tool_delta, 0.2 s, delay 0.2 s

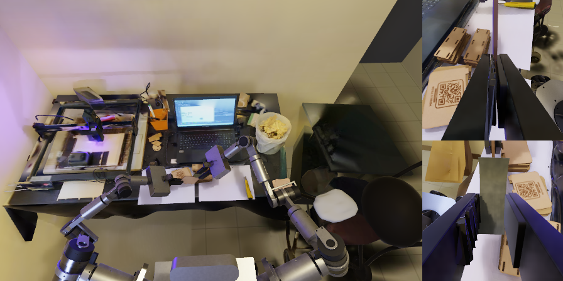R -41 1121 554, -67 71 -21, -29 1 96, 22. L -150 1139 522, 77 59 25, 30 1 -95, 2. Camera 1263, 1 83 56, 100 -1 0

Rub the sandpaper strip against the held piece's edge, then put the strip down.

R501500504501501499495 L500500500500500500498
